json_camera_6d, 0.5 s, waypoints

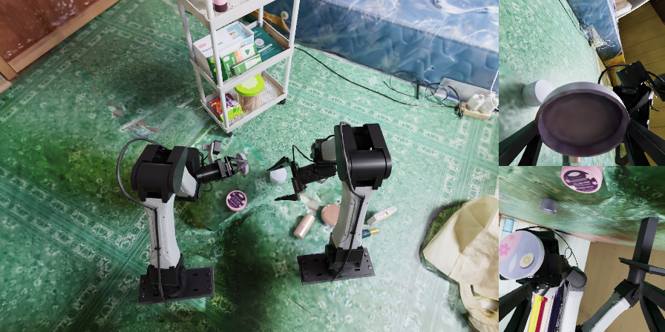R 84 60 954, -91 29 29, 23 94 -25, 98. L -32 -4 996, 90 -25 37, 33 -18 -93, 76. Camera 1070, -2 -47 -88
{"right": {"position": [0.084, 0.060, 0.954], "rotation": [0.346, 0.161, 0.924, 0.225, 0.942, -0.249], "gripper": 0.098}, "left": {"position": [-0.032, -0.004, 0.996], "rotation": [-0.294, -0.953, 0.079, 0.335, -0.180, -0.925], "gripper": 0.076}}

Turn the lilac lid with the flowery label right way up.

{"right": {"position": [0.082, 0.042, 0.961], "rotation": [0.319, 0.122, 0.940, 0.202, 0.960, -0.193], "gripper": 0.098}, "left": {"position": [-0.008, 0.002, 0.997], "rotation": [-0.222, -0.974, 0.040, 0.287, -0.105, -0.952], "gripper": 0.035}}
